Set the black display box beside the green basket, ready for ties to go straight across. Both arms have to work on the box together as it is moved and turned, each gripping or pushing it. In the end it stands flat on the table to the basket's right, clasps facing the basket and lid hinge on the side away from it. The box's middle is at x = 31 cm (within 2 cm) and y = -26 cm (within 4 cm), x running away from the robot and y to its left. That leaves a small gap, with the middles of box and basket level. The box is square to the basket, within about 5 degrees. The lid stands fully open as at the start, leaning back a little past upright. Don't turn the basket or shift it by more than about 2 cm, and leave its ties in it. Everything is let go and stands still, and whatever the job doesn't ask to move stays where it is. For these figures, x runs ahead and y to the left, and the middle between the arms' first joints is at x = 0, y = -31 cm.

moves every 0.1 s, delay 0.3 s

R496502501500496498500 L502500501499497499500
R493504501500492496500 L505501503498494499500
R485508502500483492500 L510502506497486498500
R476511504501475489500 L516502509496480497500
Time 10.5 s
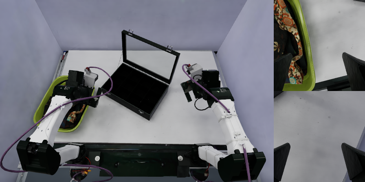C559 R576688366497574567591474532093 L435702357518586549593502462093

R470512507502469487500 L520499513496475496500
R468511510503466486500 L520496515497471495500
R469510512504465485500 L519495516497469496500
R469510513505464485500 L519497514497467496500
R469510513505464485500 L519498514497467496500
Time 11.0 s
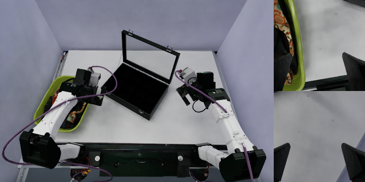C559 R570692365491577563580467551093 L440705358513589544597498476093

R468510512505464486500 L518499513497467496500
R467511511505463486500 L517500512497467497500
R466512510505463486500 L517500512497467497500
R466513509505463486500 L518501511496467497500
R466513508505463487500 L518502510496467497500
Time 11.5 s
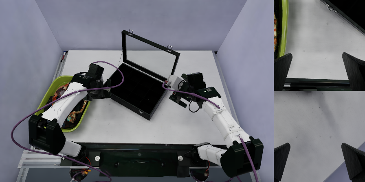C559 R560697368480579558547456577093 L449706363502591540599494508093

R467513508505463487500 L518503510497468498500
R467513508505463487500 L518504509497468498500
R468514512505462486500 L518505509497468499500
R469513515505462487500 L518506509496468499500
R473510523505462487500 L518509509496468500500
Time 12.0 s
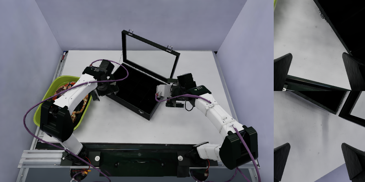C559 R549704369472583549504450587093 L458709367493594533591492541093

R474505531506462488500 L518512508495468500500
R477501535507465491500 L515512507495471501500
R483503532505468492500 L513511505496474502500
R489503523503475494500 L508507502497479502500
R493501518502481496500 L505503500498484502500
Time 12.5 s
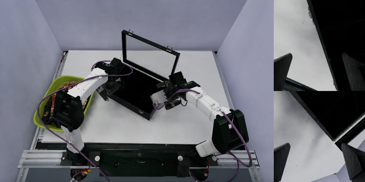C559 R541713375470588536461454579093 L467713371486596523572493569093

R494497511502487499500 L502500499499489502500
R495495505501491500500 L500498499499493502500
R495494503500494501500 L499497498499496502500
R496494503500497502500 L499497498499498502500
R496494503500498502500 L499498497
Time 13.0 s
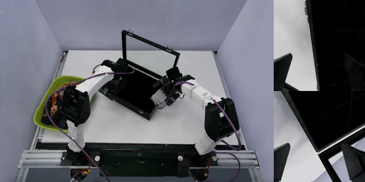C559 R538716381469590531439456566093 L471717374482597517556496582093

R497495502 L499498497
R497495502 L499498498
R497495502 L499498498
R497495502 L499498498
R497495502 L499498498
R497495502 L499498498
R498496502 L499498498
L499499498
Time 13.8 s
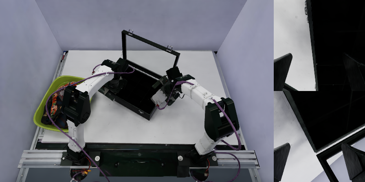C559 R538716381468590531437456564093 L471717374482597517555496583093

L498499499
L498500500
L498500501
L498500502
L498500502
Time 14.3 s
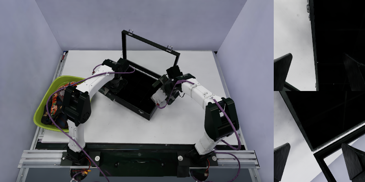C559 R537714382466589530437455563093 L471716373481597516554497584093

L498500502
L498500502
L498500502
L498500502
L498500502
L498500502
L498500501
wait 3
R501518498500500500460 L500517499501500500460
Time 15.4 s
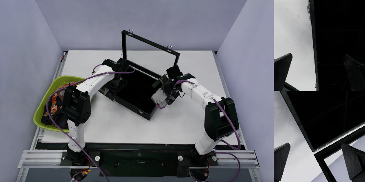C559 R537715382466589530437455563093 L471716373480597516554497584093

R501536495500500500460 L500534496501500500460
R500549496500500500460 L498547496500500500460
R499558497499500500460 L498549500501500499460
R497538503501500501460 L502531507503500498460
R495518506504500501463 L503519509504500498464
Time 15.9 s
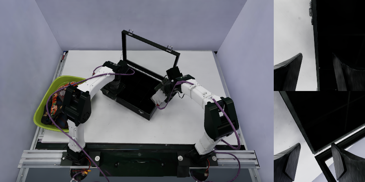C559 R537719381466589530437455563054 L470722371479597514554500584053

R499515500501502500474 L500511503501500499484
R499515500501502501474 L498507499500500500493
R500515500501502501474 L497507498500500500492
R500515500 L498507498500501500492
R499515500 L498507498
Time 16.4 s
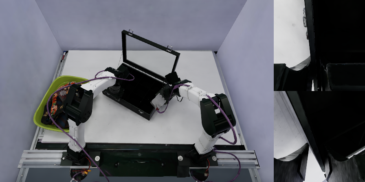C559 R537727381466590529436456562026 L470730373480597516554497584009

R499515500 L497507498
R499515500 L497507498
R499515500 L497507498
R499515500 L497507498
R499515500 L497507498
R499504497 L498500500
R499493494501502500490 L498492501500503500492
R498491486501503499490 L497490502500507500492
R498490479502506498490 L495487503500510500492
R497490468503509498490 L494488505501515500492
R494491459504511498490 L492488507501520500492
R491491453505513498490 L490489508501523499492
R488492453506515498477 L489489510501525499492
R485491455507518499478 L490489511502526498492
R484491456506521500478 L491489511502526497492
R482490457506524502490 L493489512502527497492
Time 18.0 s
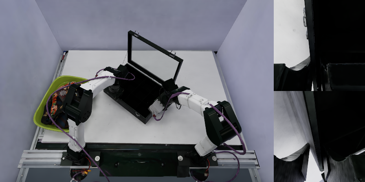C559 R536727372473591531437459566023 L469730373481597517565499576009

R480490458505526503490 L494489512502527497492
R478490458505526503490 L495489512502527497492
R477490459505526503490 L497489512503528497492
R473489461505526503490 L498489514503528496492
R471490464505527503490 L498489515503529497492
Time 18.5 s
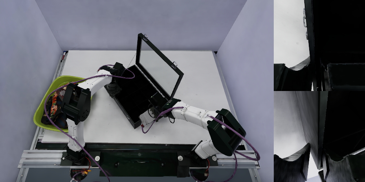C559 R528726355487591539452460578020 L465729376486597520584501554009

R468490466506527502490 L499490517504529497492
R467490467506527502490 L501490517504529497492
R466490470507527502490 L503490517504529496492
R465490471508527503490 L505490517504530496492
R463490473508527503490 L507489517504530496492
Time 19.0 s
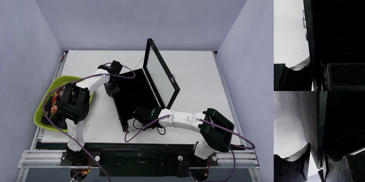C559 R518726340499592540474461588020 L462729378493597522595500530009

R462490474509528503490 L508490516503531496492
R472490483509521504490 L508490514503524496492
R474490486510519504490 L509490513503523496492
R477490488510517504490 L509490511503521496492
R474490488510517503490 L508491510503521496492
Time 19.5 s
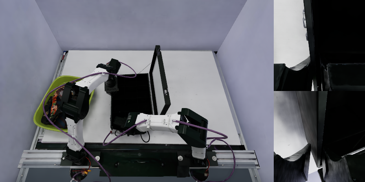C559 R505726330514591538498462592019 L461729381500598522600500503009

R477490490510516503490 L507491509503519497492
R481490493510513503490 L506490508503517497492
R486490496510510503490 L506490507503514497492
R491492499510507503490 L505492506503511497492
R495494501510505503490 L504494505503509497492
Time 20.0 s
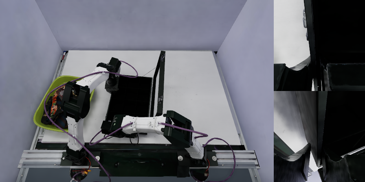C559 R497726326521591536512461591019 L462729383505598522599498487009

R497497502510503503490 L503497505503507497492
R498500502510502503490 L503499504503506498492
R500502502510501503490 L503502503503506498492
R501505502510501503490 L503504503503505498492
R502508502510500503490 L502506502503504498492
R502507502510501503490 L502506502503504498492
R502507502509501502490 L502506502503504498492
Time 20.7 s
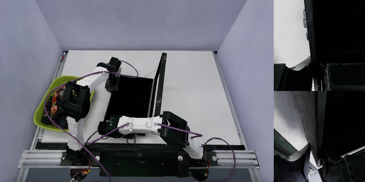C559 R495726325522591535517461591019 L463729384506597521598497482009

R502507502509502501490 L502506502503504498492
R502507502509502501490 L502506502502504498492
R502507502509502501490 L502506502502504498492
R502507502509502501490 L502506502502504498492
R502507502509502501490 L502506502502504498492
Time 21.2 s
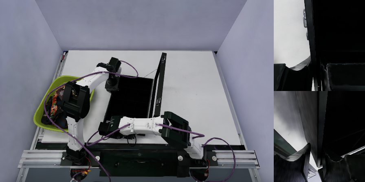C559 R495726325520591536517460590019 L463729384507597522598497482009

R502507502509502501490 L502506502502504498492
R501504501504501501540 L501503501501502499540
R500500500500500500540 L500500500500500500540
R500493499500500500540 L500494500500500500540
R502486498500500499525 L500488499500500499536
R501471496501499499521 L502473499500501499532
R504459494502499498514 L503460499501501498521
R506452493502499497500 L503452499502501498500
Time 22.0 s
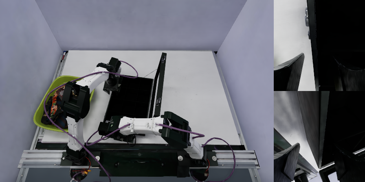C559 R493726325519592535518462591062 L462729383505598521598499482053

R508449492502500497500 L502450496
R511453491502500497500 L501454493
R512458490502500496500 L502455492
R513471491502500496500 L502465493502501497500
R512481493503500496500 L502474494502501497500
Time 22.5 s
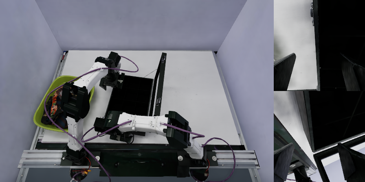C559 R491713324517592535519462591079 L462718384504598521598499482080

R511490494503500497500 L503482495502501497500
R509493496503500497500 L504484497503501497500
R506493496503500499500 L505483500504501496500
R506493497503500499500 L505483501505501496500
R505494497503500499500 L505483502505501496500
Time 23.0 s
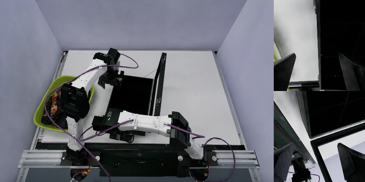C559 R492706323519592534518463591079 L461712382503598518598500482080

R505494497503500499500 L505484502505501496500
R505494497503500499500 L505484502505501496500
R505494497503500499500 L505484502505501496500
R505494497503500499500 L505484502505501496500
R504494498503500500500 L505484502505501496500
R504494499503500500500 L505484502505501496500
R503495502503500500500 L505487502504501496500
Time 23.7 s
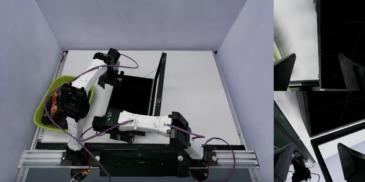C559 R493706322520592534518463591079 L461712382503598518598500482080

R503495503 L505492502503501497500
R503495503 L505498502
R503495504503499500500 L504501502
R503495504503499500500 L504501502
R503495503 L504501502
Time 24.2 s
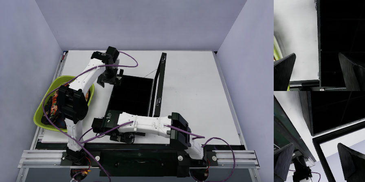C559 R493706321520592534517462591079 L461708382505598522598499482080

R502495503 L504501502
R503495503 L504501502
R503495503 L503501502
R502495504 L503501502
R503495504 L502501502
R503495504
R503495504
R503495504
R503495504
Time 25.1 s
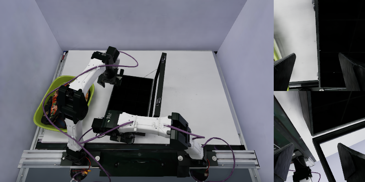C559 R493706321520592534517462591079 L462708382506597522598498482080

R502495503
R502496502
R502497501
R502499500
hold
hold
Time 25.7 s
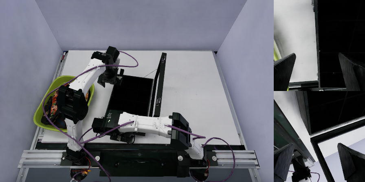C559 R493705322520591536517460590079 L462708382506597522598498482080

hold
hold
hold
hold
hold
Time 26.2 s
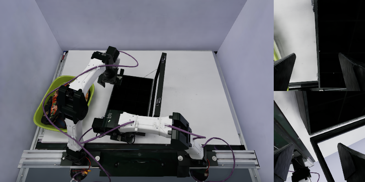C559 R493705322520591537517460590079 L462708382506597523598498482080

done
